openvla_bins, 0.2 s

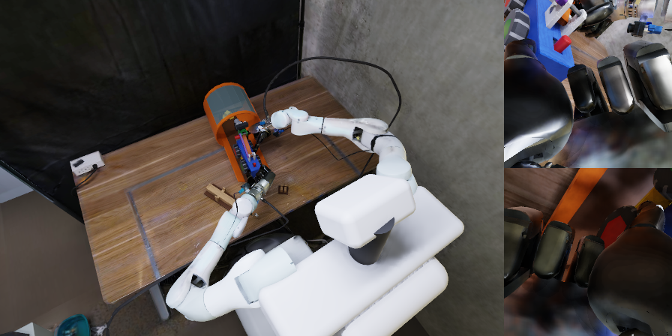R 4 -101 1437, -37 79 49, 36 61 -71, 69, tips 28 -119 247, 29 -205 248, 32 -137 143, 51 -142 133, 63 -143 118. L 15 3 1313, -37 -67 64, 93 -32 20, 48, tips -46 137 237, -46 196 237, -17 148 143, 1 156 132, 19 160 122. Camera 1249, 0 -55 -83

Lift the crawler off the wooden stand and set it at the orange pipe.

133 130 137 127 129 131 71 128 128 128 128 128 128 128 128 128 128 128 128 128 128 128 130 130 137 127 129 131 2 128 128 128 128 128 128 128 128 128 128 128 128 128 128 128
